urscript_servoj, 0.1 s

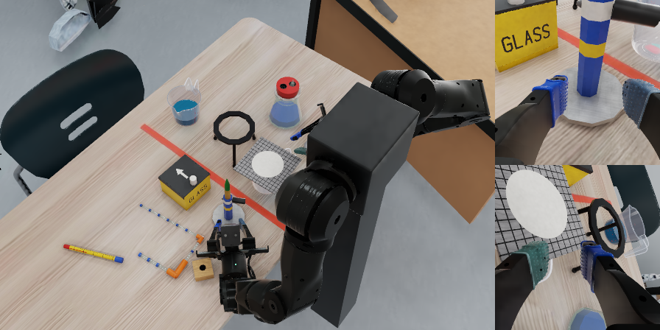R joints -33 52 -19 100 -24 -11 24, 204 -146 142, 73 56 -39, 62 -29 73, 26. L joints 5 -21 16 47 15 -29 -56, 225 86 47, 66 -72 -19, -74 -68 2, 43. Camera -186 544 1206, 35 -44 -83, -78 -63 1
servoj([-0.5748, 0.9043, -0.3377, 1.7491, -0.4216, -0.1912, 0.4209]) # right
rq_move(184) # right
servoj([0.0825, -0.3663, 0.2774, 0.8122, 0.2639, -0.5002, -0.9785]) # left
rq_move(136) # left

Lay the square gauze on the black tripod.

servoj([-0.6734, 0.8525, -0.3476, 1.7505, -0.6147, -0.3762, 0.3302]) # right
servoj([0.0776, -0.3868, 0.3130, 0.8123, 0.2440, -0.4787, -0.9739]) # left
rq_move(138) # left
